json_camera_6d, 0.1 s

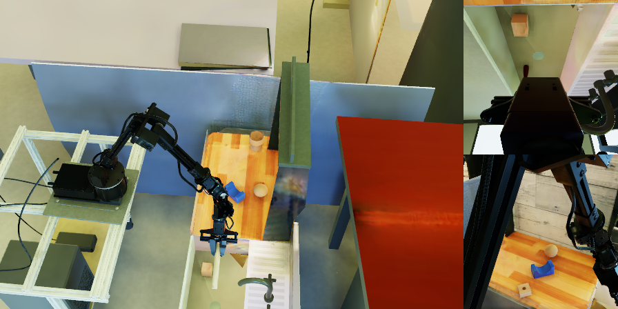R -36 256 1278, -3 96 29, 99 6 -8, 14. Camera 1310, 0 -63 -78
{"arm": {"position": [-0.036, 0.256, 1.278], "rotation": [0.095, -0.282, 0.955, 0.995, 0.059, -0.081], "gripper": 0.014}}

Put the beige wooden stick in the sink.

{"arm": {"position": [-0.042, 0.326, 1.292], "rotation": [0.093, -0.162, 0.982, 0.993, 0.090, -0.079], "gripper": 0.000}}
